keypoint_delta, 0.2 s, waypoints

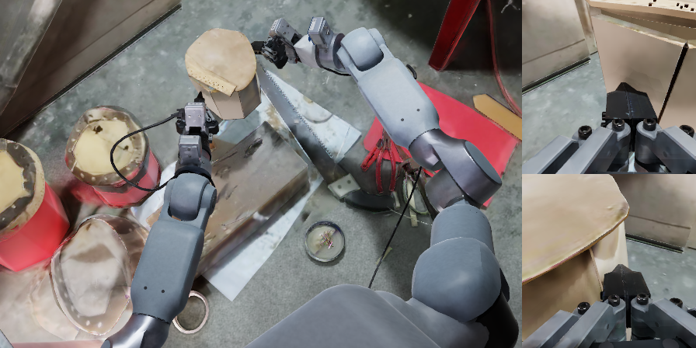R -36 1161 717, -84 45 31, 35 -1 94, 0. L -138 1166 596, 0 34 94, 100 0 1, 0. Camera 1452, 0 95 33, 100 0 0

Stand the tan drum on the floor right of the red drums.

R485501488497499488496500489 L511491503507496501507497502
